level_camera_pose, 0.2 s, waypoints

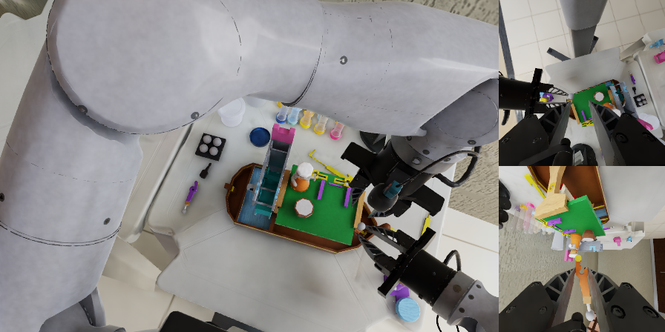R 212 632 135, -65 37 66, -69 7 -72, 18. L 181 522 154, -16 97 -21, -81 0 59, 28. Camera 897, 0 92 39, 100 0 0
R553658284435537566431507428018 L545631289484597479419500559028

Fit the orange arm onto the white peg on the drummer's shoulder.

R549654285431532565437518424000 L545631288485597479419500559027
